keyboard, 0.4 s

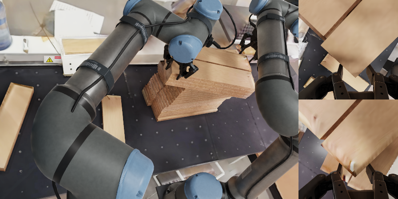R 664 646 794, -9 99 -9, -73 0 68, 50. L 310 644 613, 10 99 10, 73 0 -69, 50. Camera 1007, 26 78 57, 95 -32 0

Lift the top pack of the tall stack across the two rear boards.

R> d2 s6 e1 x1 L> a1 w1 e1 x1
